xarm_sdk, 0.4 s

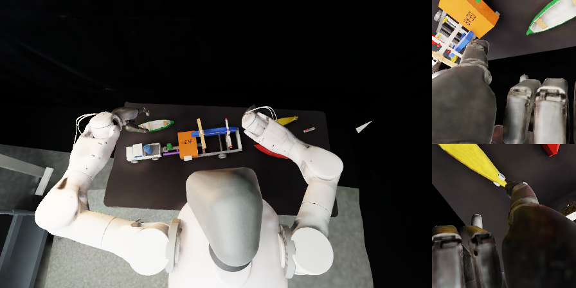R 571 -148 99, 7 -49 -87, -98 -21 4, 54, tips -49 -66 196, -45 -132 200, -20 -80 98, 0 -81 92, 18 -88 81. L 491 389 219, 2 -34 -94, 99 12 -2, 69, tips -51 60 193, -50 144 199, -16 79 100, 3 80 94, 21 85 83. Camera 67 45 1156, 34 1 -94, 4 -100 0
right.set_servo_cartesian([571.3, -147.5, 98.7, 177.3, -29.6, -76.2])
right.set_gripper_position(487)
right.move_thumb(-48.7, -66.3, 196.2)
right.move_index(-45.0, -131.6, 200.0)
right.move_middle(-20.5, -79.6, 98.2)
right.move_ring(-0.1, -80.7, 92.5)
right.move_little(18.2, -88.2, 80.8)
left.set_servo_cartesian([490.6, 388.8, 218.7, -178.9, 20.2, 97.3])
left.set_gripper_position(618)
left.move_thumb(-50.5, 60.1, 192.9)
left.move_index(-49.8, 144.0, 199.2)
left.move_middle(-16.1, 79.4, 100.4)
left.move_ring(3.0, 79.5, 93.8)
left.move_little(21.4, 84.9, 82.7)

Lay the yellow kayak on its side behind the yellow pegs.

right.set_servo_cartesian([585.3, -218.6, 61.5, 178.9, -46.7, -71.4])
right.set_gripper_position(510)
right.move_thumb(-48.5, -66.9, 196.1)
right.move_index(-44.7, -130.8, 200.0)
left.set_servo_cartesian([490.5, 388.7, 218.5, -178.9, 20.1, 97.2])
left.set_gripper_position(644)
left.move_thumb(-50.3, 60.7, 192.9)
left.move_index(-49.4, 143.1, 199.3)
left.move_middle(-16.1, 79.3, 100.5)
